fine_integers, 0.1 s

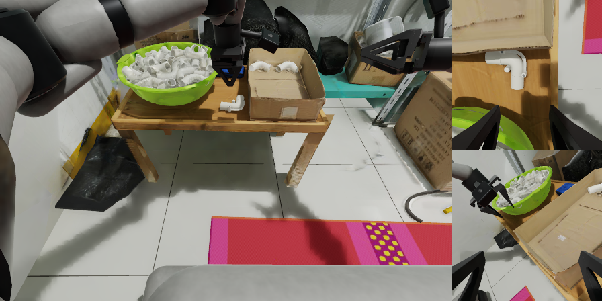R 543 -241 201, 46 86 -21, 74 -50 -44, 89. L 593 47 127, 16 -9 -98, -98 13 -18, 46. Base. Camera 66 59 399, 70 0 -72, 0 -100 0
54327,-24059,20092,-18411,-5816,-11209,8930,59262,4719,12748,-20132,23111,-2726,4573,0,0,0

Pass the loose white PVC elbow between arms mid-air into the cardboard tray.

54314,-24054,20071,-18414,-5815,-11193,8905,59265,4729,12743,-20145,23103,-2730,4553,980,172,0
